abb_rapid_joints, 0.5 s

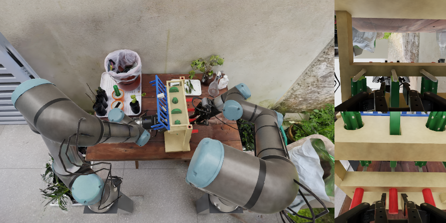R joints 65 -102 132 -98 -56 54, 356 -157 145, -5 64 -77, 100 7 0, 31. L joints 50 -75 136 -70 -225 -186, 349 -58 165, 9 -99 11, 100 9 0, 36. Camera -134 -17 1036, 52 0 -85, 0 -100 0
T_ROB_R: MoveAbsJ [65.2,-101.7,132.1,-98.4,-55.9,54.4], vmax, fine, tool0;
T_ROB_R: g_MoveTo 30.6;
T_ROB_L: MoveAbsJ [50.4,-74.9,136.3,-70.1,-224.8,-186.3], vmax, fine, tool0;
T_ROB_L: g_MoveTo 36.2;

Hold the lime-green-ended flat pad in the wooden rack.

T_ROB_R: MoveAbsJ [65.3,-101.5,132.3,-98.7,-55.8,54.5], vmax, fine, tool0;
T_ROB_R: g_MoveTo 30.4;
T_ROB_L: MoveAbsJ [49.6,-74.9,136.4,-69.9,-226.0,-186.0], vmax, fine, tool0;
T_ROB_L: g_MoveTo 15.3;
